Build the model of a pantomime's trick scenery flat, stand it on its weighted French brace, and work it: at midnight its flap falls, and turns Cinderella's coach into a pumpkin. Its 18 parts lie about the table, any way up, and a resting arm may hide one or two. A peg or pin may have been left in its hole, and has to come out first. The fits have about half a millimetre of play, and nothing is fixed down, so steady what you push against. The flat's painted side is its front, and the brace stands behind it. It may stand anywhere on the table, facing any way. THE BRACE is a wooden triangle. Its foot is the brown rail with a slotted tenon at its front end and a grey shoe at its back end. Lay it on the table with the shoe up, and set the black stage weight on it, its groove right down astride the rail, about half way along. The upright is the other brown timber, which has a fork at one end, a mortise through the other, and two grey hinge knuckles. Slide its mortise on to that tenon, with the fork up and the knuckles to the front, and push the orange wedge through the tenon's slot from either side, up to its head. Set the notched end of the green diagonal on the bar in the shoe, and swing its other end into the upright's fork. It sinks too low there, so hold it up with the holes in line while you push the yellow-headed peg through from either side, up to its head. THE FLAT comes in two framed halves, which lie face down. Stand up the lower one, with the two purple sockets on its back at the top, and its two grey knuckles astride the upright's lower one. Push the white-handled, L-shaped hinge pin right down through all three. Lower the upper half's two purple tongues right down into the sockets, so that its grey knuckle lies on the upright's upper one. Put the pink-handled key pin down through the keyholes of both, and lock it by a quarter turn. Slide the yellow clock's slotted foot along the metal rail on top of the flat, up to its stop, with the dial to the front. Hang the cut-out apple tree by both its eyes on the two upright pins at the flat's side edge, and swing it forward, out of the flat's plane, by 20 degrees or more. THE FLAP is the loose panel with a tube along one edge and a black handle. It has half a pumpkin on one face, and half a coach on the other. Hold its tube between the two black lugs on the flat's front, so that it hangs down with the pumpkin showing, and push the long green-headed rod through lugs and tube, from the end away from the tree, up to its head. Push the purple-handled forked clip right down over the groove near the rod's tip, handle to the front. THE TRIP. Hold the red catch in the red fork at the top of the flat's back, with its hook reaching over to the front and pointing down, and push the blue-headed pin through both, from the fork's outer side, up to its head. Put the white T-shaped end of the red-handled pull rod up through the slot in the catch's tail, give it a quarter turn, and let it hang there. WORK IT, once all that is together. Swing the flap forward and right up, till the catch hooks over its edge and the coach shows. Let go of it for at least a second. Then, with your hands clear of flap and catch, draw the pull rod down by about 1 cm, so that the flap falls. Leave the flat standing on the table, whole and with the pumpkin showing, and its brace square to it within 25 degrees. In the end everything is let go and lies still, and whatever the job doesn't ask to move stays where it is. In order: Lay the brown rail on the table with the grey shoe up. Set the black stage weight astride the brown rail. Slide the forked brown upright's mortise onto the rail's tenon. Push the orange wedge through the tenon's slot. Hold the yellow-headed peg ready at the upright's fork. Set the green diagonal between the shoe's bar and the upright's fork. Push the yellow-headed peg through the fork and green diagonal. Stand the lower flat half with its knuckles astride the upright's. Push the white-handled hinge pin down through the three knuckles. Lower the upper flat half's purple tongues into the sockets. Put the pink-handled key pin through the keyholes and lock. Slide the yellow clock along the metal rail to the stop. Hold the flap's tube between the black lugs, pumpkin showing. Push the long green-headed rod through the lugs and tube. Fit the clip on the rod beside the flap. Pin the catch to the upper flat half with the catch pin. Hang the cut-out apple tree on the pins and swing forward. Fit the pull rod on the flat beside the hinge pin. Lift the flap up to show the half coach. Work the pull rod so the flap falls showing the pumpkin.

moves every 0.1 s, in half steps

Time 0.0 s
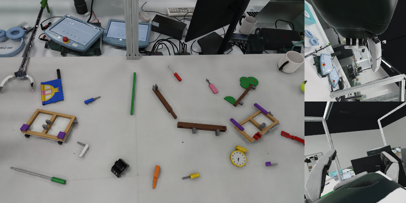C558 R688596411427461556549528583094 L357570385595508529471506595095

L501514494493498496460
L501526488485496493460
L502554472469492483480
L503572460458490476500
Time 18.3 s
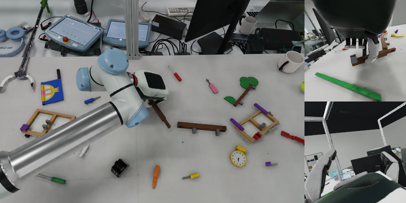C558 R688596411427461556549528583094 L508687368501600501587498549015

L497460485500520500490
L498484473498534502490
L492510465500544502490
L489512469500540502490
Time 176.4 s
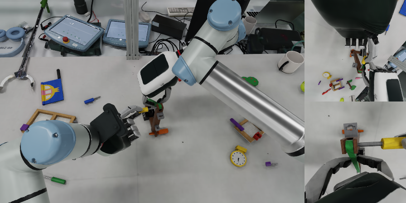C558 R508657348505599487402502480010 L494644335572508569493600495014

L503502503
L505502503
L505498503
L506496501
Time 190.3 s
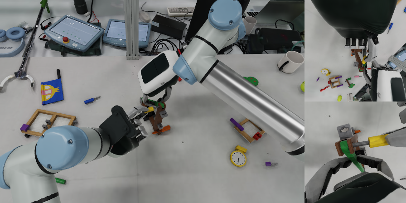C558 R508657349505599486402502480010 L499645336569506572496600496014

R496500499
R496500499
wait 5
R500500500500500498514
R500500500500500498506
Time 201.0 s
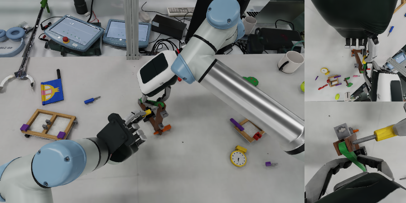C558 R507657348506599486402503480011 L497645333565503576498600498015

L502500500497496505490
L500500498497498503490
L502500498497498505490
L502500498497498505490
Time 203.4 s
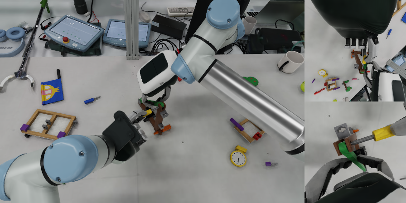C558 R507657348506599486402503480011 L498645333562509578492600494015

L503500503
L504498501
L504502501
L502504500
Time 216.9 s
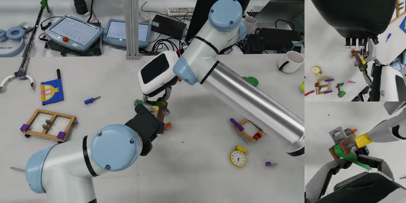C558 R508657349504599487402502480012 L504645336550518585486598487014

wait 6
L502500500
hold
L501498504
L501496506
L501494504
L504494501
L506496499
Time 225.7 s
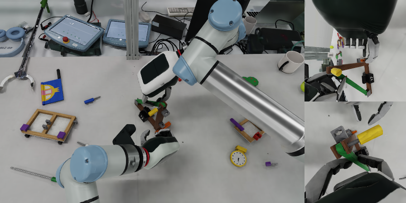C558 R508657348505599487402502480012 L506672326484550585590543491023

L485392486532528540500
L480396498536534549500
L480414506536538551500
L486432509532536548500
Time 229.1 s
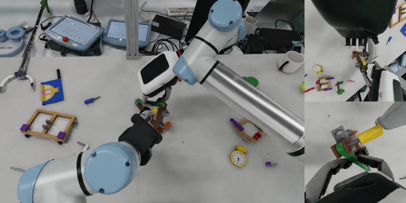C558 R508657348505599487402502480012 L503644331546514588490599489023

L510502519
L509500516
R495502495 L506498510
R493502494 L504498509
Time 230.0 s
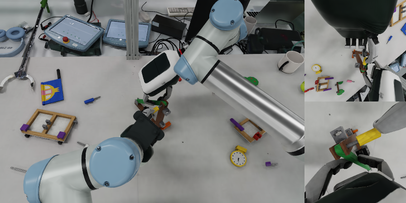C558 R509657349505599488402502480012 L504644333546515587490599489022

R494500490 L499498504502500500493
R495500495 L503502507502500500493
R493500494 L494492499500500498493
R495500497 L495498503500500500495
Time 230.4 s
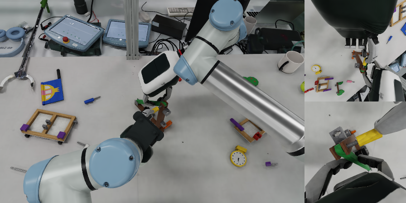C558 R508657349505599487402502480012 L503644333547514587490599489013

R495500497 L496494499500500498495
R495498497 L498500502502500500495
R497498497 L500500502502500500495
hold
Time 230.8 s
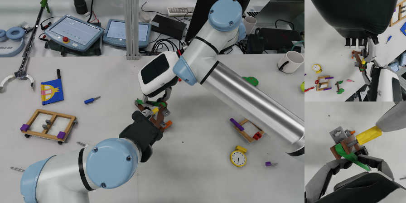C558 R508657348505599487402502480012 L503644333547514587490599490000

hold
hold
hold
L500502500500500500507
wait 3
L495500497500500500490
L491500494
L491506494
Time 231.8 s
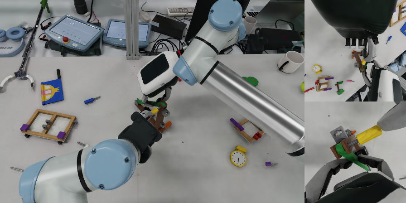C558 R508657348505599487402502480012 L502644332547514587490599490000

L495510497
L498512500
L498512502
L498506502
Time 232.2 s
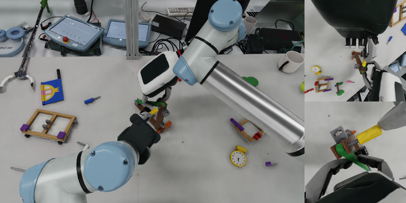C558 R508657348505599487402502480012 L502646332547514587490599490000

hold
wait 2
L502500502
L503500503
L505500505
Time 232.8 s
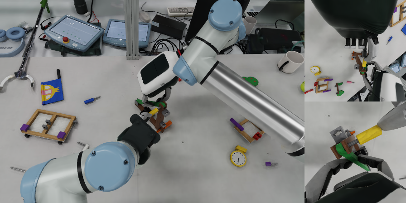C558 R508657348505599487402502480012 L502647332547514587490599490000

L507496506
L506496508
L506496508
L505498505
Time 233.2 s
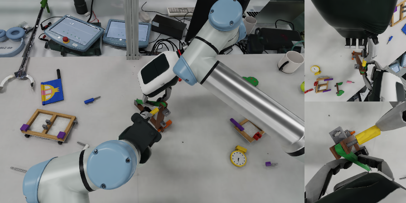C558 R508657348505599487402502480012 L503647333547514587490599490000

L503496503
L503498503
L503498503
L503498503
L502498502
L502498502
L502498502
L502498502
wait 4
L500498498
L497498495
L497498495
R498500500 L497500495
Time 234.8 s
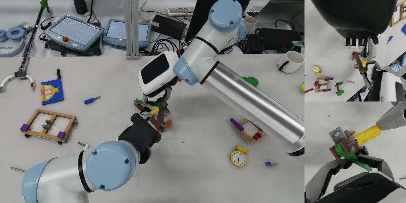C558 R508657348505599487402502480012 L502646332547514587490599490000

R498502502 L498500498
R498502502
R498504502
R498504502
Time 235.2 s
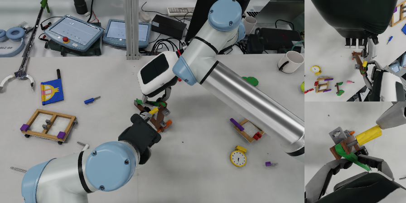C558 R507657348505599487402502480012 L502646332547514587490599490000

R498504502
hold
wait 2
R500500502
hold
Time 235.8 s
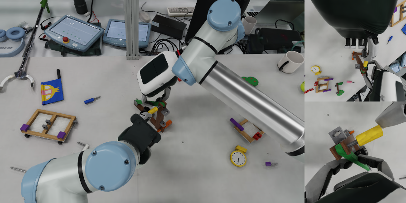C558 R507657349505599487402502480012 L502646332547514587490599490000

hold
R500498502
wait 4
R502498500500500500514
R502498500500500500509
R500498502
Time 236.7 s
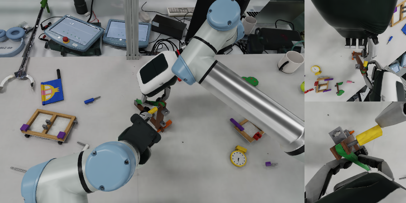C558 R507657349505599487402502479013 L502646332547514587490599490000

R500500502
hold
hold
R500500500500502500514
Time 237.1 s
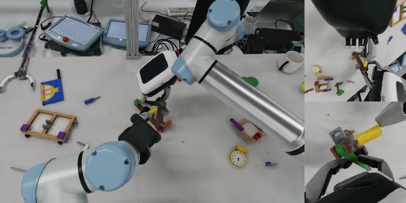C558 R507657349505599487402502480015 L502646332547514587490599490000

R500500500500502500514
R500500500500500500508
hold
R502502498
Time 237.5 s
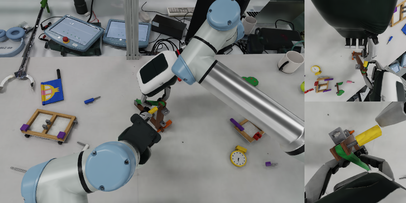C558 R507657349505599487402502479021 L502646332547514587490599490000

hold
R502498502500502500514
R505498505500500500514
R511496496500500500508
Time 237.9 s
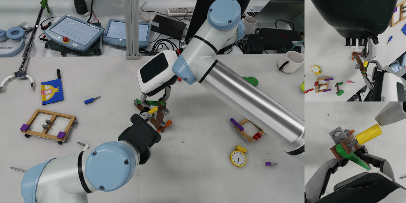C558 R507657349505599487402502480031 L502646332547514587490599490000

R519494488500500500505
R521490478
R521488478
R517490479
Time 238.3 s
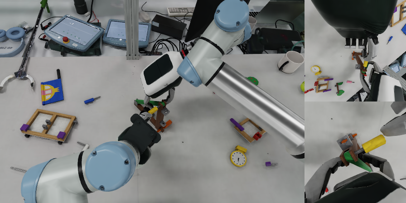C558 R511655346504599487402502480031 L502646332547514587490599490000

R514492483
R507496489
R500498492
R499502496
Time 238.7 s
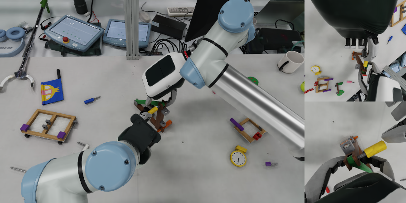C558 R512654344505599487402502480031 L502646332547514587490599490000

R498502498
R498502498
R498502498
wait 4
L498500500
L494500501
L493500503
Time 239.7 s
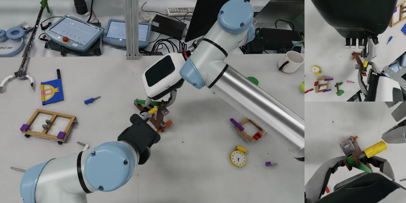C558 R512654344504599487402502480031 L502646332547514587490599490000

L495502505
L498500508
L503500507
L505500507
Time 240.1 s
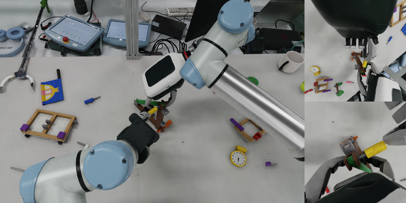C558 R512654344505599487402502480032 L501647333547514587490599490000

L506498508
L506498508
L508498508
L508498508
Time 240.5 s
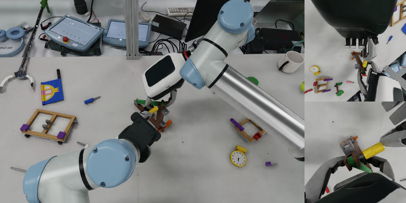C558 R512654344505599487402502480032 L502647334547514587490599490000

L508498508
L506496508
L505496505
L503496505
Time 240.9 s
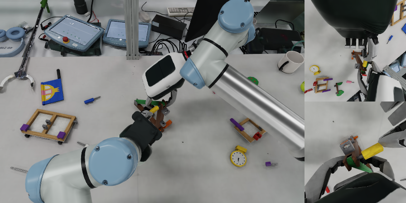C558 R512654344505599487402502480032 L503647334547514587490599490000

L502496502
L503496503
L503496503
L501498504
L501498504
L502498502
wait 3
L503498503
L505498505
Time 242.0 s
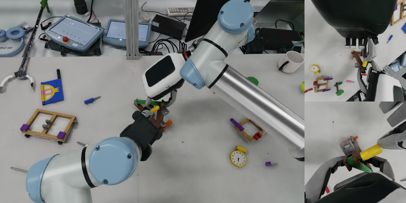C558 R512654344505599487402502480032 L503647335547514587490599490000

L507498506
L505500505
L505500503
L505500503
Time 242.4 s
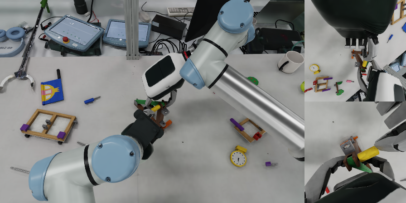C558 R512654344505599487402502480032 L504647335547514587490599490000

L507498504
L507498506
L503498503
hold
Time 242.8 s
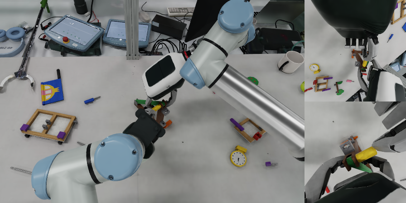C558 R512654344505599487402502480033 L505647336547514587490599490000

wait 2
L502498502
L503498503
L505498505
L505500505
R498500498 L503500503
R497500495
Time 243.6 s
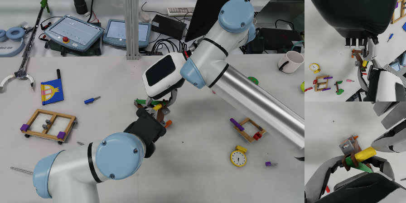C558 R512654344505599487402502480033 L505646336547514587490599490000

R497500495
R497500495
R497500495
R497500495
R497500495
R497500495
R497500495
R497500495
R497500495
R497500495
R497500495
R497500495 L497500497
R497500495 L493500494
R500500498 L484500488
R505500505 L479498483
R496498518 L473498475
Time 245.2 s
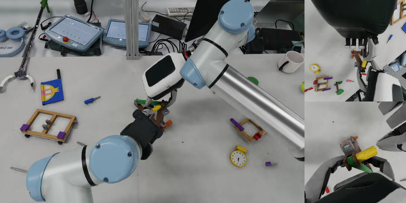C558 R512654344505599487402502480033 L503646335547513587490599490000

R487496528 L467498472
R481492530 L474500478
R484492527 L485500486
R492494517 L495502493
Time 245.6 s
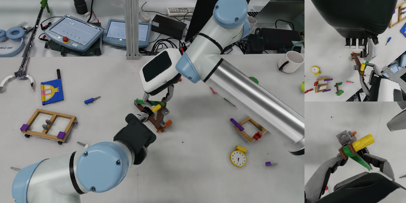C558 R509654348505599487402502480033 L499645332547514587490599490000

R498496510 L497502495
R501496504 L498502498
R501498504
hold
R502498502
R500498502
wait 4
R499482504 L497504503497494493500
R497464505 L494506507495486487500
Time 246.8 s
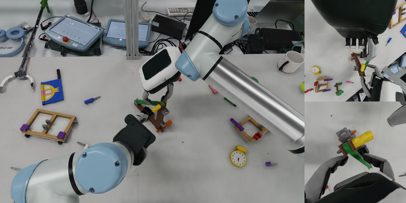C558 R509652350505599487402502480033 L499646331545513588493599489000

R494438507 L491516514488472471500
R493426505 L485522519486462462500
R491414504505496503500 L479536520478452452500
R490410500511494507500 L478544517473446447500
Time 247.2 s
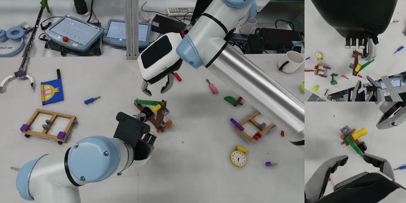C558 R508638351504599489402501479033 L496650334526514596521596480000

R490386491522490513500 L477556513465444445500
R491368486529488519500 L477562509463446444500
R501356476538484523500 L479570503460450450500
R515362471541484526500 L479574501458452451500
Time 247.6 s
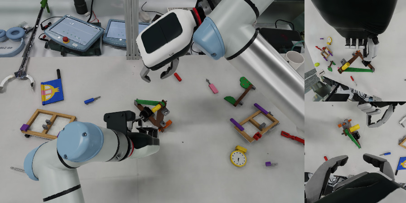C558 R506614348492599508405494471033 L493662335501533594560576473000

R532374458551478530500 L479584503451454454500
R544390451556476533500 L474592504449456454500
R546452453560474534500 L463600508446462457500
R539504462559474536500 L451600507443466460500
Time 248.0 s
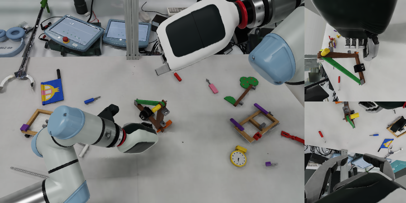C558 R513598340468586539412488453033 L488679335491563577585545472000

R526582477552478534500 L442584509449474470500
R516620483544482531500 L439568505456480478500
R515650487535488524500 L452540501471488485500
R519648482532490522500 L459528501477492491500
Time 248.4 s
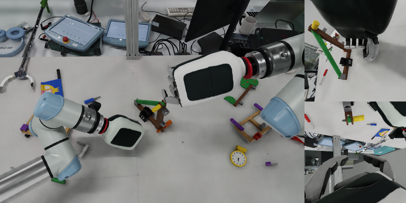C558 R517618337448565556421488441033 L477691336493582557593526474000

R528648478529494519500 L477512501489496495500
R531646474529496517500 L485508503492498498500
R533634473527498514500 L498500502
R531626472524498512500 L499498504
